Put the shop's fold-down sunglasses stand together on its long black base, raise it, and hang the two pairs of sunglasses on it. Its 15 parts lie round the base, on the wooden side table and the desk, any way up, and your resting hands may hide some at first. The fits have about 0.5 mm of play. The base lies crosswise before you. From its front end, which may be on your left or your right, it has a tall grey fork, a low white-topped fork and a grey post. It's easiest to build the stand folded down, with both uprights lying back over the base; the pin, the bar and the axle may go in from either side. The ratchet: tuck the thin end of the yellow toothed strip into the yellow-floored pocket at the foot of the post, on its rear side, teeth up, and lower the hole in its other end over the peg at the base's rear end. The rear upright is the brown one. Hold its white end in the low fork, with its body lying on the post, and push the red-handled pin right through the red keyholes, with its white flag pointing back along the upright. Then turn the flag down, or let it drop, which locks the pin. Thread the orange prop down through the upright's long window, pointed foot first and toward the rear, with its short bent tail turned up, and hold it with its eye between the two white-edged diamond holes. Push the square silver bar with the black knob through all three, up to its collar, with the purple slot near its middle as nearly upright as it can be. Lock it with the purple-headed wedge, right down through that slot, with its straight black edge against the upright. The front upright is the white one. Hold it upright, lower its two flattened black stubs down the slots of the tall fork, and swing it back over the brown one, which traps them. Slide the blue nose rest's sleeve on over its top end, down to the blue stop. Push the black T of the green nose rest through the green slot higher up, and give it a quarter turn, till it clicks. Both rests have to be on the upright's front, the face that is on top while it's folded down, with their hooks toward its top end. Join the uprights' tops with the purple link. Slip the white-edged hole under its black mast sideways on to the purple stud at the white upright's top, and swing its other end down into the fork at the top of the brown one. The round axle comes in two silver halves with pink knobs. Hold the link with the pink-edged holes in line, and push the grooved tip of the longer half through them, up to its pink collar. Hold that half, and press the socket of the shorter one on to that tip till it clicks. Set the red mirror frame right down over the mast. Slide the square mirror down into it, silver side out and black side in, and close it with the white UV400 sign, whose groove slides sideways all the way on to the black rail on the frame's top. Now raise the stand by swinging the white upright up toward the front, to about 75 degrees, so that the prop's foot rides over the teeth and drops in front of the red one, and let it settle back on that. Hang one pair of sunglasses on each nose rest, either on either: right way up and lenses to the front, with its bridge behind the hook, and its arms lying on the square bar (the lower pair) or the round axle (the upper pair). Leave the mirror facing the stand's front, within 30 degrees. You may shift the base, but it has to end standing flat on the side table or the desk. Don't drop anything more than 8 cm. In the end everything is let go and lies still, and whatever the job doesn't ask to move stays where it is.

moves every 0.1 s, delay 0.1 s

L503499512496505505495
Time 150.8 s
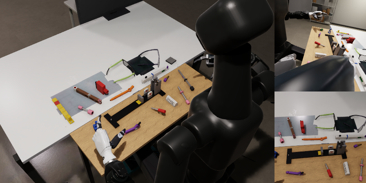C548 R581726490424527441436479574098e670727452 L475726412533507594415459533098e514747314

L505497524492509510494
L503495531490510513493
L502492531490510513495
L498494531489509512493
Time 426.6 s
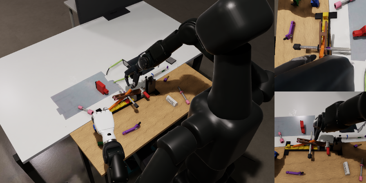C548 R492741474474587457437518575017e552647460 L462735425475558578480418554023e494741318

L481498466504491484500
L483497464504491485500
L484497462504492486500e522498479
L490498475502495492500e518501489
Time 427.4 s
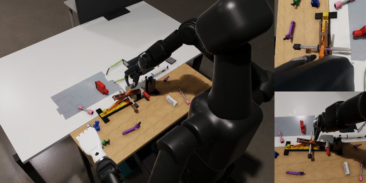C548 R492741474474587457437518575017e552647460 L454731403483555581445426538023e507739305

L497492470505496490500e519495485
L497492469504495491500
L499495473503496493500
L501495478503497494500
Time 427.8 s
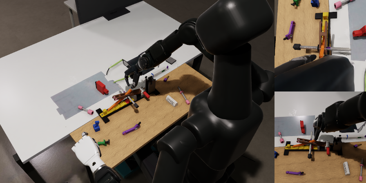C548 R492741474474587457437518575017e552647460 L453728393485552584434431531023e512736300

L501495482502498495500
L501495486502498496500
L501496488502499498500e509498496
L501497490501499498500
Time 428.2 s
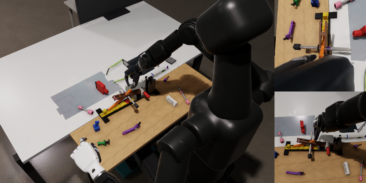C548 R492741474474587457437518575017e552647460 L454726388486550586431433528023e515734296

L500498492501499497500
L500498492501499498500
L500497492502499498500
L500497493
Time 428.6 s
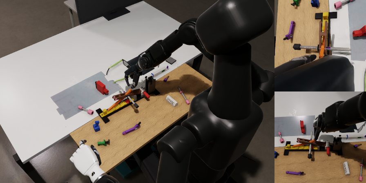C548 R492741474474587457437518575018e552647460 L454725385487549586428435526023e517734295

L500499495
L500499498
hold
hold
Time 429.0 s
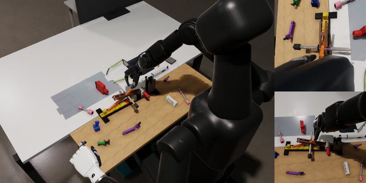C548 R492741474474587457437518575018e552647460 L454725384487549586428435526023e518733295

hold
R500500500500500500513
R500500500500500500513
R500500500500500500508
hold
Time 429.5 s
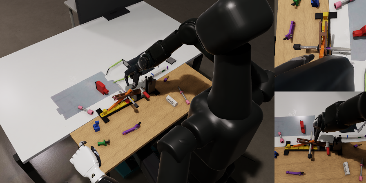C548 R492741474474587457437518575027e552647460 L454725384487548587428435525023e518733295

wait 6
R499500498499499500500e501500501
R499499493497497500500e503501504
R498497486494494501500e506501509
R498494481491491501500e510502515
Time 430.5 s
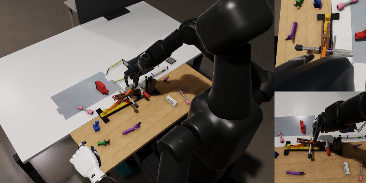C548 R492740471477585453433521571027e553648462 L454725384487548587428435525023e518733295

R499491478489488501500e514503519
R499486478488487502500e517504522
R501481481489486503500e520504524
R503477485490485504500e522505525
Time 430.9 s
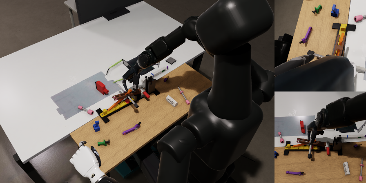C548 R492734460490576436418530549027e560649470 L454725384487548587428435525023e518733295

R506473491491485504500e525506526
R508471497493486504500e526507526
R510471504495487505500e527507525
R512472512497489505500e527507523
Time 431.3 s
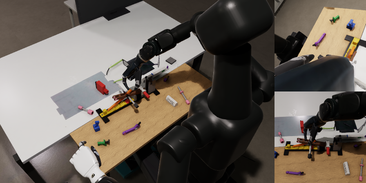C548 R496723458502572430408529527027e569651479 L454725384487548587428435525023e518733295

R513474518499491504500e527507521
R513476521501493504500e525507518
R513480521502495503500e523506515
R512484519502497502500e519505512
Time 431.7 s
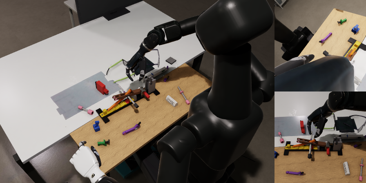C548 R501715465507574433405525517027e577653485 L454725384487548587428435525023e518733295

R509488515502498502500e515505509
R505493511e509503506
R503498505e504502503
R501500502
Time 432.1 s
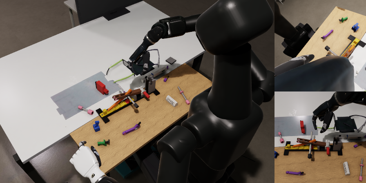C548 R503712468507575434404523517027e580654487 L454725384487548587428435525024e518733295

hold
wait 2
R500501501e501502501
R502503503501498501500e503508504
R505506507501497502500e506515507
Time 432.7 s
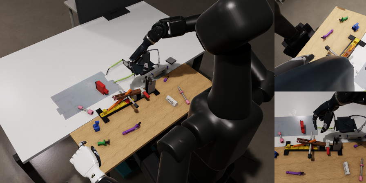C548 R503712469507576435404523516027e581656488 L454725384487548587428435525024e518733295

R508510512501496502500e510523510
R511515518502496502500e513529512
R513518522502497502500e515534512
R517521528503499501500e519538512
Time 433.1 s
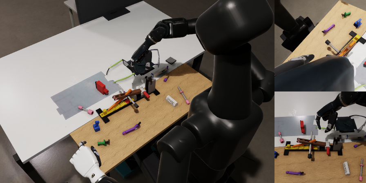C548 R507716475509580440402518510027e586665491 L454725384487548587428435525024e518733295

R520523533504501501500e521540511
R523525537505503500500e523540509
R527526539505505499500e524538507
R529526539505506498500e524536505
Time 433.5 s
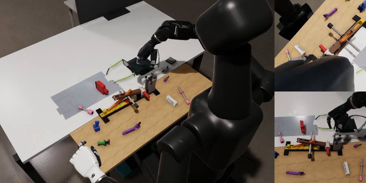C548 R516725493507586450403517515027e594679495 L454725384487548587428435525024e518733295

R529525536505506497500e522532503
R527522530503506497500e519527501
R522517523502506498500e516520500
R515511514501504499500e511513500
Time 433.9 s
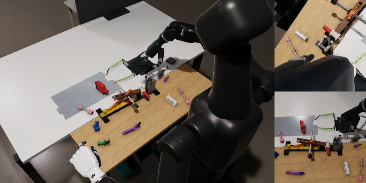C548 R524731503507589455404518522027e599687496 L454725384487548587428435525024e518733295

R507506505e505506500
R502502501
hold
hold
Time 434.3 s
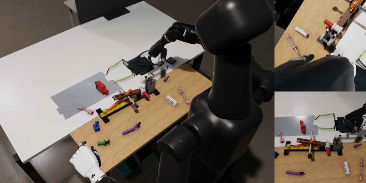C548 R526732505506589455405519524027e602692495 L454725384487548587428435525024e518733295

hold
R501506502e501505499
R507520508502502499500e504520497
R516540514503505498500e509538492
R526557514501506496500e514551487
R534565511499507495500e516554483
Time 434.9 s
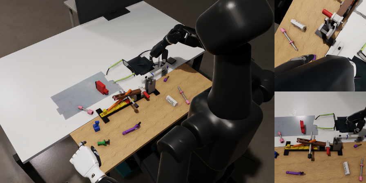C548 R533745513506592462407519531027e605702493 L454725384487548587428435525024e518733295

R534561507498508495500e516549482
R526544501497506496500e512533486
R513523496497502497500e505516493
R503507497
